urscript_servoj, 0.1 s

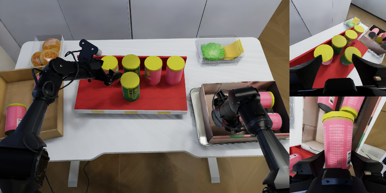R joints 6 86 -66 -6 63 79, 312 -274 125, 19 -9 -98, -93 -33 -15, 68. L joints -4 101 -86 -47 49 54, 460 135 202, 52 -55 -66, -63 -76 13, 90. Camera -7 1 846, 48 1 -88, 1 -100 0
servoj([0.1050, 1.5002, -1.1457, -0.0962, 1.0937, 1.3761]) # right
rq_move(82) # right
servoj([-0.0626, 1.7680, -1.5066, -0.8268, 0.8537, 0.9408]) # left
rq_move(26) # left

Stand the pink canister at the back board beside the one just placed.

servoj([0.0974, 1.4123, -1.0958, -0.0154, 1.0353, 1.1374]) # right
rq_move(96) # right
servoj([-0.1045, 1.7538, -1.5300, -0.8614, 0.9148, 0.8843]) # left
rq_move(24) # left
